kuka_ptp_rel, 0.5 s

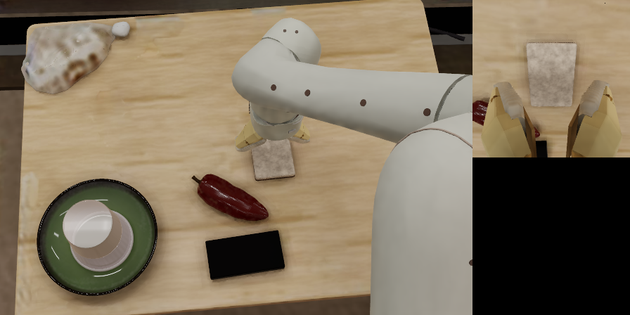R joints 0 47 38 84 -35 59 -134, 594 -76 55, 0 0 -100, 6 -100 0, 101. Camera 159 15 1083, 37 -2 -93, -6 -100 0

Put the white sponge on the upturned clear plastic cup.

PTP_REL {A1 0.30, A2 3.10, A3 -0.51, A4 -0.41, A5 -2.24, A6 -2.06, A7 1.04}
GRIP(99.3)
